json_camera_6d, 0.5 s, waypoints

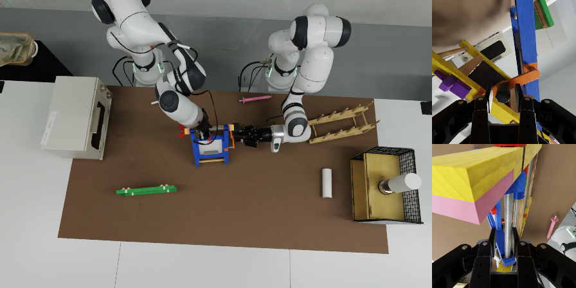R -28 -61 1234, 34 24 91, -7 -96 28, 25. L 100 -34 1388, -100 7 -1, 5 71 -71, 36. Camera 1449, 0 -27 -96
{"right": {"position": [-0.028, -0.061, 1.234], "rotation": [-0.936, 0.161, 0.312, -0.073, -0.959, 0.275], "gripper": 0.025}, "left": {"position": [0.100, -0.034, 1.388], "rotation": [0.043, 0.705, 0.708, 0.055, 0.706, -0.707], "gripper": 0.036}}

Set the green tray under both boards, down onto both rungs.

{"right": {"position": [-0.031, -0.063, 1.235], "rotation": [-0.938, 0.156, 0.310, -0.072, -0.961, 0.268], "gripper": 0.026}, "left": {"position": [0.101, -0.036, 1.387], "rotation": [0.041, 0.710, 0.703, 0.052, 0.701, -0.711], "gripper": 0.035}}
